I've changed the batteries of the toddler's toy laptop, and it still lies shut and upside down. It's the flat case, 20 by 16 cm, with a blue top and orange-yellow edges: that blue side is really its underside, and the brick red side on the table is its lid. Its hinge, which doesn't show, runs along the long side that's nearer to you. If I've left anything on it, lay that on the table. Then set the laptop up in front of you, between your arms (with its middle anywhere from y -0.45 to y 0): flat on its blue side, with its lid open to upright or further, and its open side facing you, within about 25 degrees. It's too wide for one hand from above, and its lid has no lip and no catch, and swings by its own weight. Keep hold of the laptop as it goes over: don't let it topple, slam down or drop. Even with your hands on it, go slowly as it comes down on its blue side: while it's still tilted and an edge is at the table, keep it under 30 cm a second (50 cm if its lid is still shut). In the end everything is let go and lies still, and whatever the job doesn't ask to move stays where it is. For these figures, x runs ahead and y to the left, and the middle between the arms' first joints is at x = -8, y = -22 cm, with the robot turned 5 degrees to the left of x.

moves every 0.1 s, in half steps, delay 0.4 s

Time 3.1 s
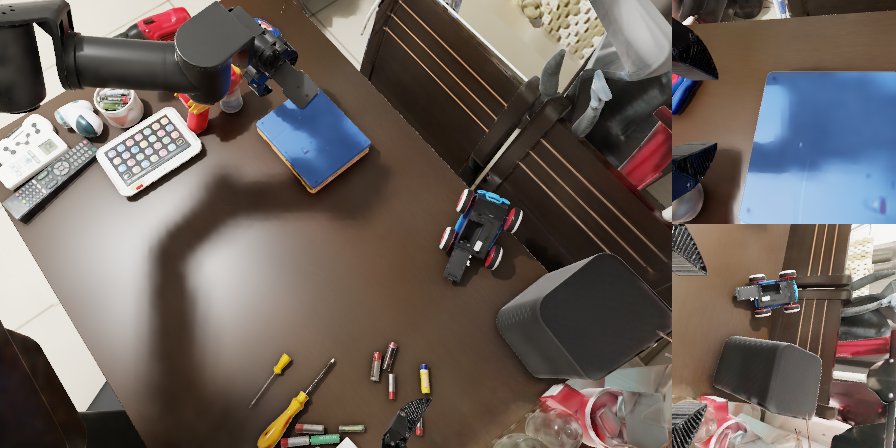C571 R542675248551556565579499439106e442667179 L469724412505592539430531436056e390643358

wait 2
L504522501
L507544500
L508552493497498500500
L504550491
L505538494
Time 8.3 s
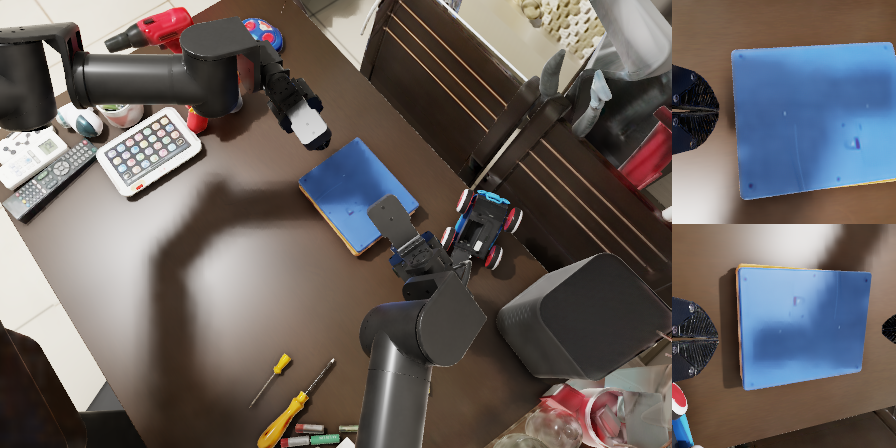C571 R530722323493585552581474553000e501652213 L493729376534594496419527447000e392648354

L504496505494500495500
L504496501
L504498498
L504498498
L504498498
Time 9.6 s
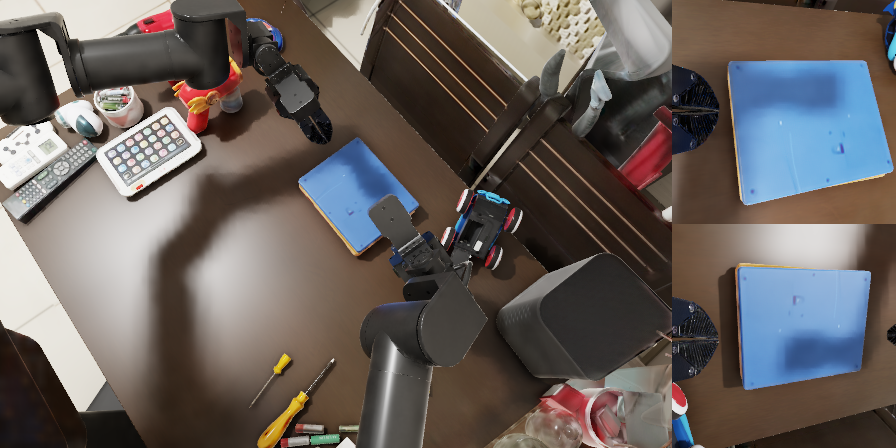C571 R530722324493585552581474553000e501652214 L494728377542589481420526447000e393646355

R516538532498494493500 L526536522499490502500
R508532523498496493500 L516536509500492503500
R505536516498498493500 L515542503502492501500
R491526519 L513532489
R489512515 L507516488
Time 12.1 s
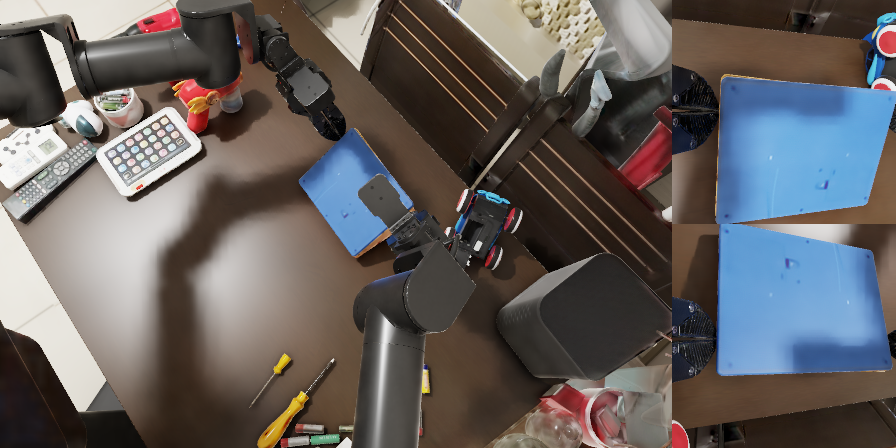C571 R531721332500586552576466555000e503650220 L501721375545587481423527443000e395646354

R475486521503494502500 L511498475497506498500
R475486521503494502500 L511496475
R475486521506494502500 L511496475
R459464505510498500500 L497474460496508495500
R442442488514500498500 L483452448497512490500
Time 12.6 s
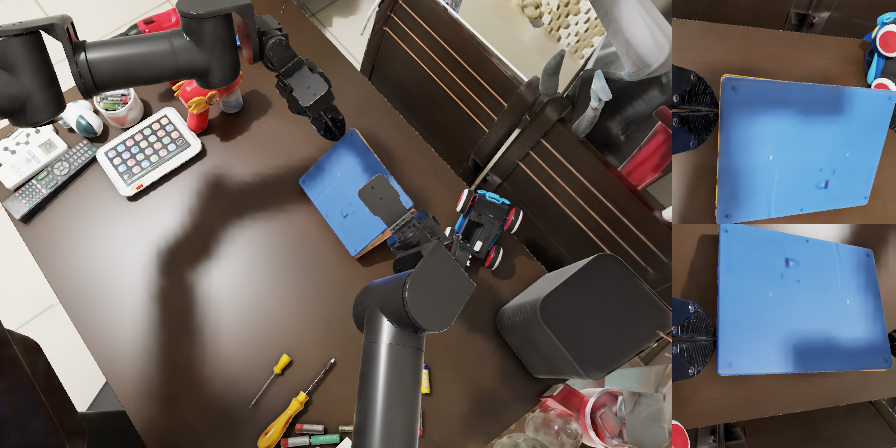C571 R531721332501586551577467555000e503650219 L501721375545587481423527443000e394647354

R433438483519498491500 L475450442503512480500
R433448483522496484500 L473460443507512473500
R432460485525494479500 L466474441510510470500
R431468486527494477500 L467478444512508467500
R431474486525494476500 L463484443515508466500
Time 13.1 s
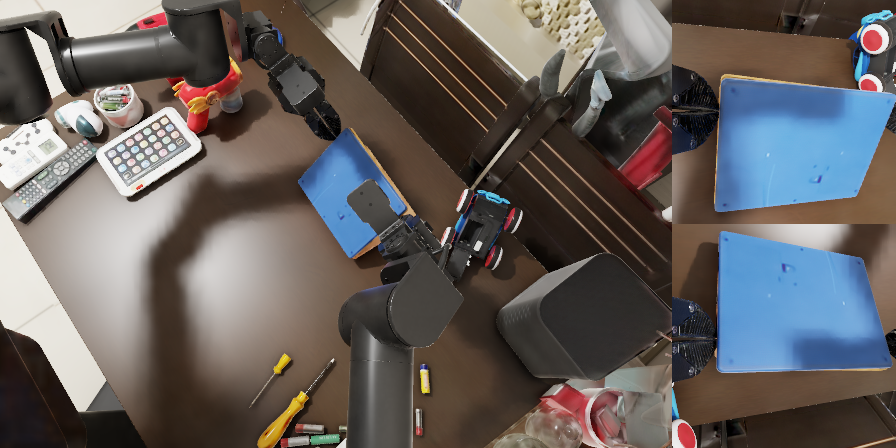C571 R528715328504583555577462551000e502651212 L498715373548585481422532445000e387647355

R429478485525492476500 L458488442515508466500
R427484484525492476500 L458492442514508468500
R430490484522494477500 L460496443515506469500
R432494485521494475500 L461500444517506470500
R433496483522494474500 L460502443515506469500
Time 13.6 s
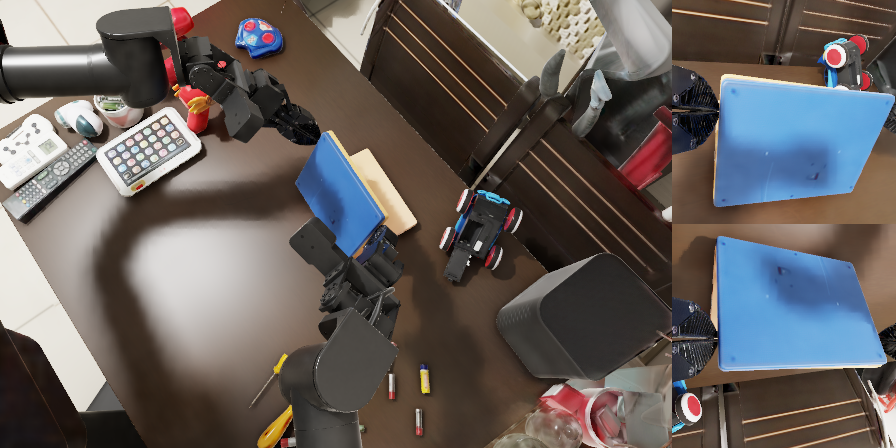C571 R519707322523568570564436541000e496655195 L490708367570570491434560454000e363647354

R431498482521494475500 L458502442514506471500
R427500481519494477500 L455504443514506473500
R428504480516496485500e454514474 L452506440511506478500
R427510474513496489500 L450510436506506482500
R424512475507496498500 L449516438501504491500
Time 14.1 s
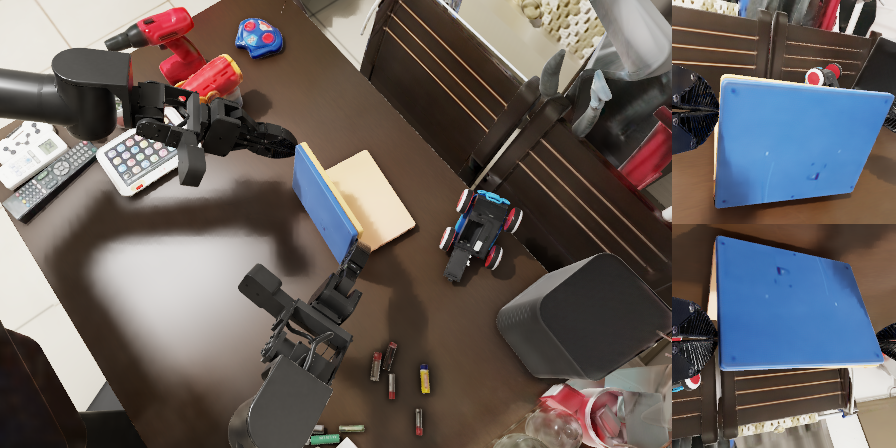C571 R509705315538545581543414528000e487657183 L481706361588548502455583469000e346643350

R422518475501496506500 L448520439
R423526473493498517500 L449526438491504509500
R424530475486498522500 L450532439484502518500
R431532479482500529500 L455534443482498524500
R434534482479504532500 L460534443483498527500
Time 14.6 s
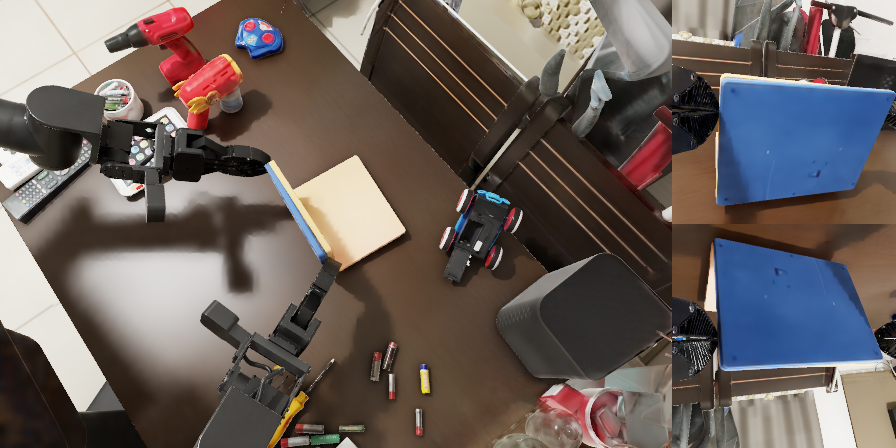C571 R497707308543531585530407519000e479659177 L469708353594534506468592478000e337639346

R441536486478506531500 L466536448483496530500
R443538490477506528500 L473536453485494531500
R454540496477508528500 L480538456486494529500
R460538500477508525500 L485542457486494529500
R466536505478506523500 L493538462486494529500
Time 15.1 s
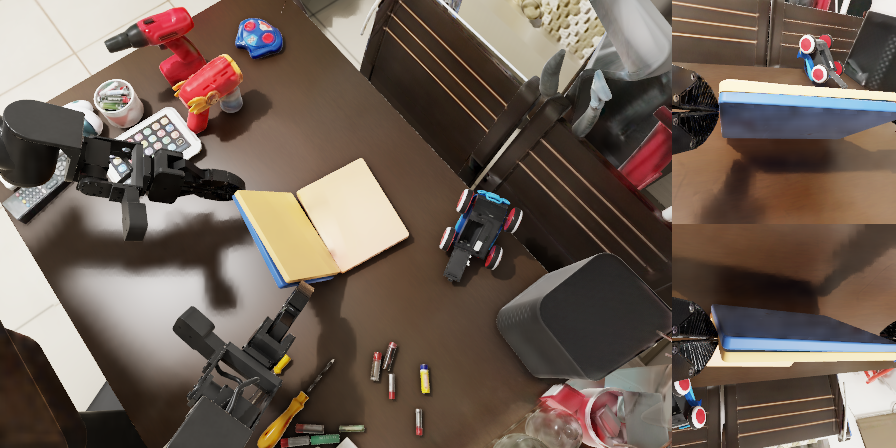C571 R485717300538553575549419532000e474660176 L457718345585553505451581467000e332635346

R471536509476504522500e492522551 L499534464488496531500
R477532511475504524500 L505530469488496531500
R482528514476504522500 L508528469488496531500
R487522518480502520500 L513524472489500525500
R485518517484500518500 L514520473490502520500
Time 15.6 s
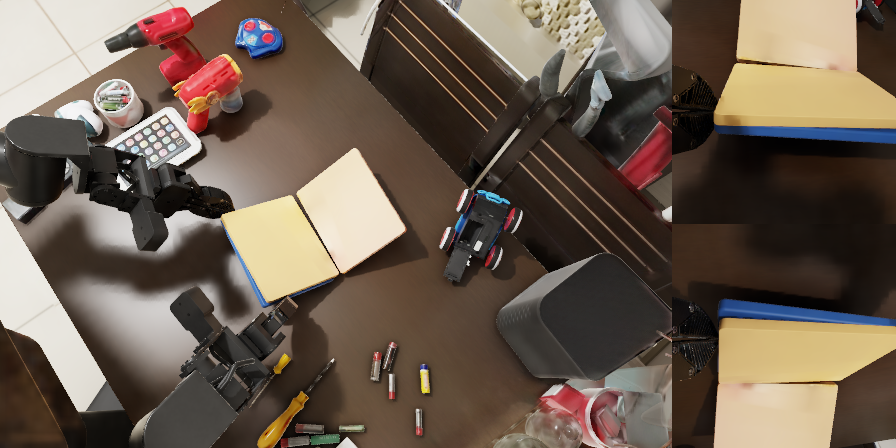C571 R478730295530577556568442545000e472665185 L449731341563577506433559455000e334641343

R484512518492498511500 L513516475492502511500
R487508518496498505500e483510517 L513512475494502505500
R486506512e476510505 L507508478496502502500
R487504508499498504500 L503504482
R490502503500500503500 L501502488497502500500
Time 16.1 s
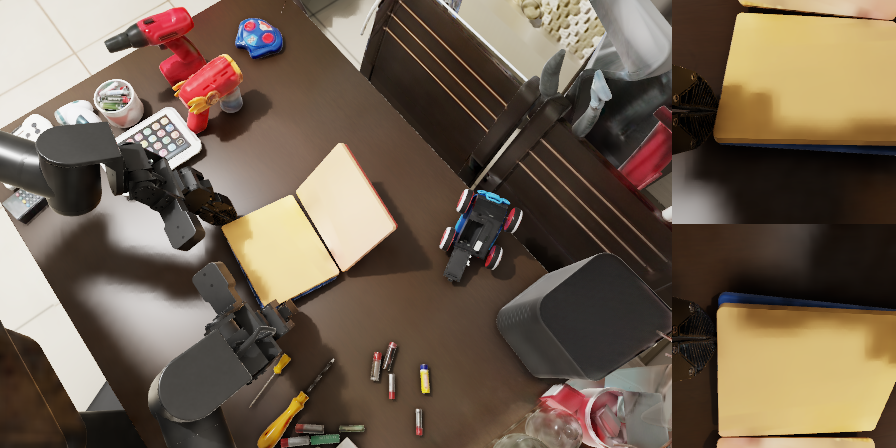C571 R477738294518591537578464551000e474668197 L448740340541591503423537449000e343650341

R493502500 L499502492
R495502496499500502500 L498502496500500500500
R498504493e484504495 L497502500
R503498490e485502487 L492496504
R507492483 L486492509
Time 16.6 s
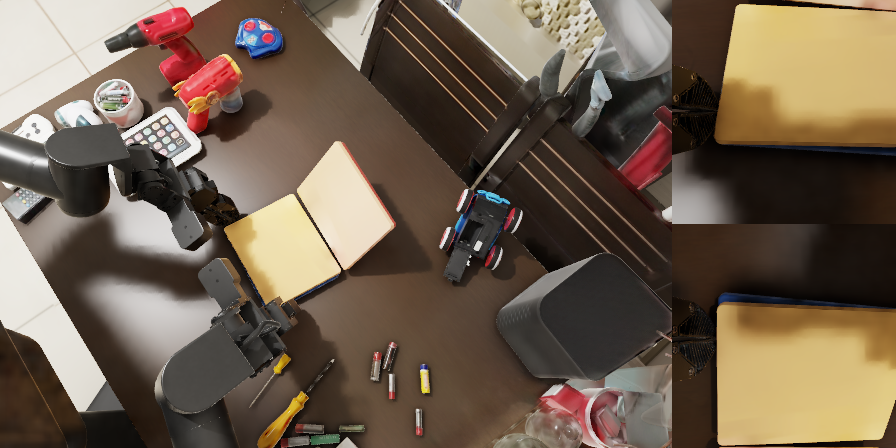C571 R478740295518592535579465551000e472669198 L448741340539592503422535448000e345651341

R511472481505500504500 L484476518496502499500
R514458481511498505500 L484462518491506496500
R517438477517494510540 L486440527485508489540
R518424476522492514540 L482426529481508486540
R524418478524492515540 L482424531481510486540
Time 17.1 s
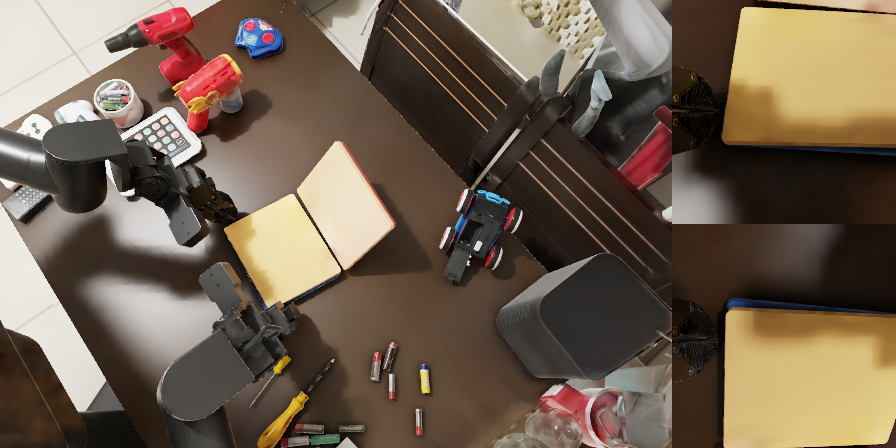C571 R478739292516592535579467552000e471668194 L447740341540592502422535448000e344649342

R523422479522492514540 L482428529481510486540
R519440484517496507537 L483450523487506491537
R515458486512498504526 L486470519492504497526e491462513
R505480494505498504513 L490488503496504499513e494488501
R507492498 L495498504500500500505
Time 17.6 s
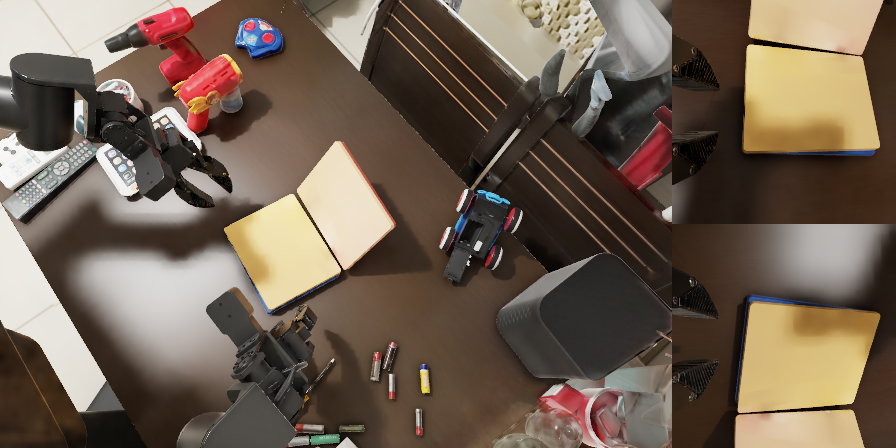C571 R481723287503587550579467552042e476660176 L445723346549585483422535448042e336632351

L495504496
L497502498
L497502498
hold
hold
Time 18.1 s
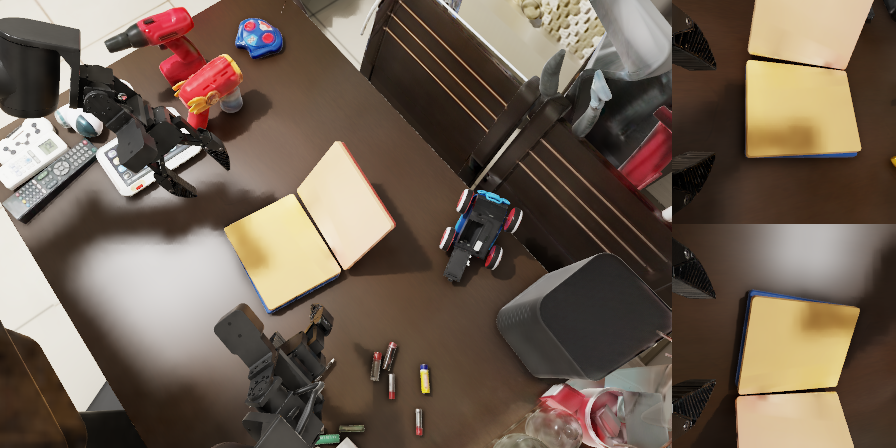C571 R483717285499583555579467552073e477655168 L443717349552582478422535448073e334624354

hold
hold
hold
hold
hold
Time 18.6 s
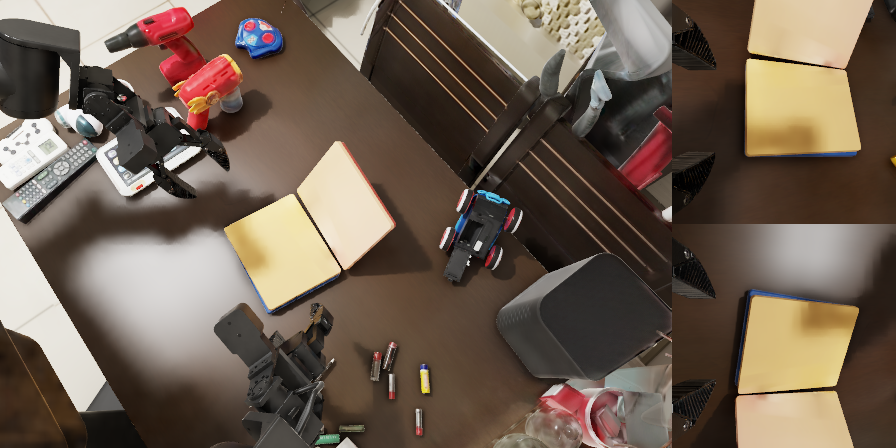C571 R483716285499583556579467552073e477655168 L443717349552583478422535448073e334624354

hold
hold
hold
hold
hold
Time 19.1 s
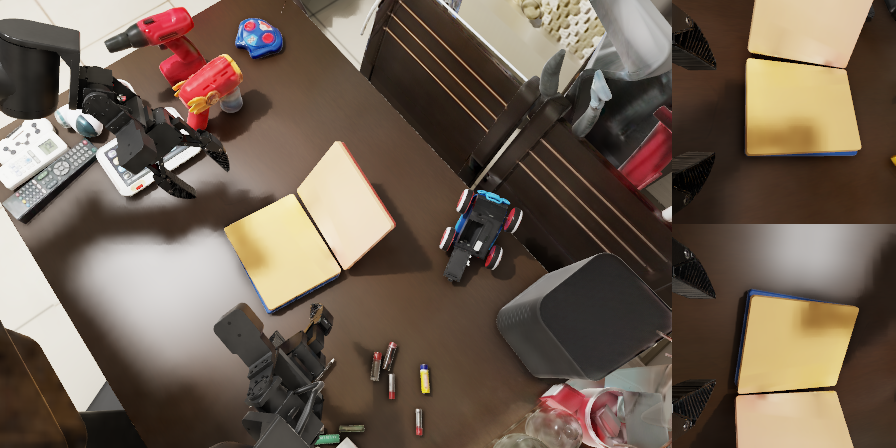C571 R483716285499583556579467552073e477655168 L443717349552583478422535448073e334624354

hold
hold
hold
hold
hold
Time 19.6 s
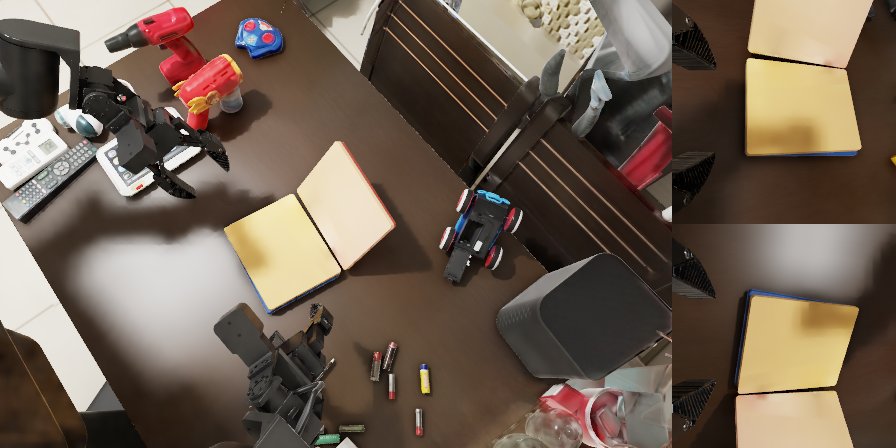C571 R483716285499583556579467552073e477655168 L443717349552583478422535448073e334624354

done
